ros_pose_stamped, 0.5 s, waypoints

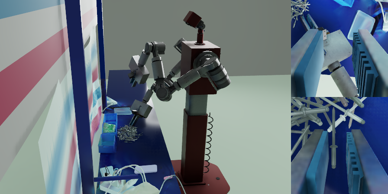R 432 -10 16, 52 39 -76, 59 -81 0, 12. L 428 107 345, 26 -52 -81, 37 -73 58, 20. Camera 518 1777 866, -9 -93 -34, -100 10 0
right_pose: {position: {x: 0.4318, y: -0.0103, z: 0.0163}, orientation: {x: -0.892, y: -0.292, z: -0.328, w: 0.109}}
right_gripper: {position: 0.0123}
left_pose: {position: {x: 0.4284, y: 0.1071, z: 0.3446}, orientation: {x: 0.927, y: 0.219, z: 0.068, w: 0.297}}
left_gripper: {position: 0.0196}

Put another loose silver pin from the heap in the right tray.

right_pose: {position: {x: 0.4324, y: -0.0106, z: 0.0163}, orientation: {x: -0.891, y: -0.292, z: -0.329, w: 0.108}}
right_gripper: {position: 0.0000}
left_gripper: {position: 0.0198}
